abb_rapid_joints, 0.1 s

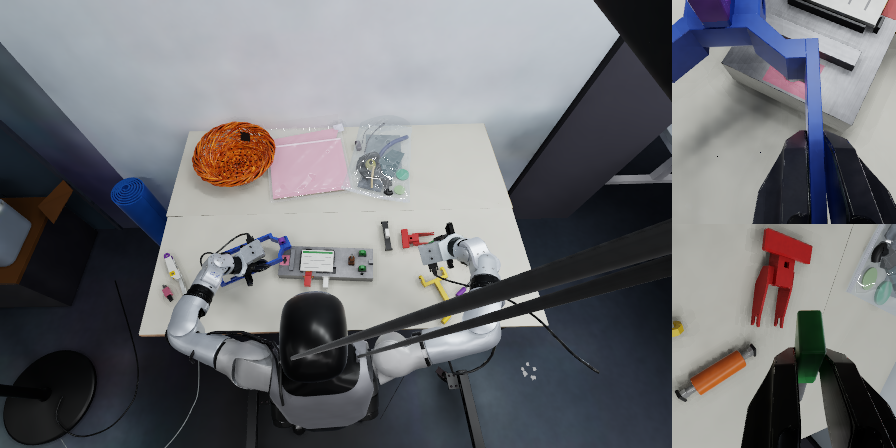R joints -128 -103 133 19 17 -32 48, 313 -317 174, 55 17 -82, 78 26 57, 10. L joints -57 74 -56 12 -48 11 -47, 316 170 70, 27 -65 -71, -92 -39 0, 6. Camera -104 -33 1046, 49 -1 -87, -5 -100 -2
T_ROB_R: MoveAbsJ [-128.1,-102.5,133.4,19.2,17.5,-32.2,47.6], vmax, fine, tool0;
T_ROB_R: g_MoveTo 9.9;
T_ROB_L: MoveAbsJ [-56.8,74.4,-56.3,11.7,-47.7,11.5,-47.3], vmax, fine, tool0;
T_ROB_L: g_MoveTo 6.0;

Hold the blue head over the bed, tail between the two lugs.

T_ROB_R: g_MoveTo 0.0;
T_ROB_L: MoveAbsJ [-62.0,73.1,-56.4,3.6,-48.5,18.8,-46.1], vmax, fine, tool0;
T_ROB_L: g_MoveTo 0.0;
